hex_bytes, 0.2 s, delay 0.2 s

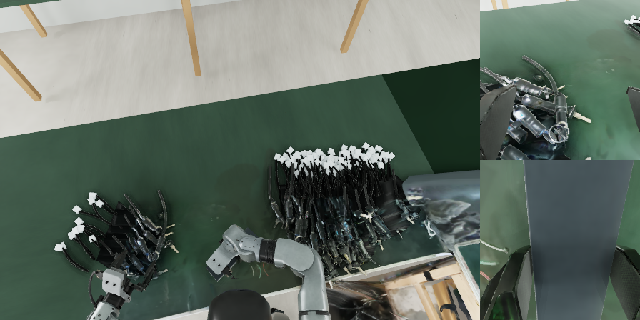R -16 1010 182, -5 100 -7, -71 2 71, 49. L -271 896 145, 34 26 91, 94 -6 -33, 82. Camera 1054, 0 89 45, 100 -1 0

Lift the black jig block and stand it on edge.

80D7F97D380387F806E6A7F383A7E178581A813000
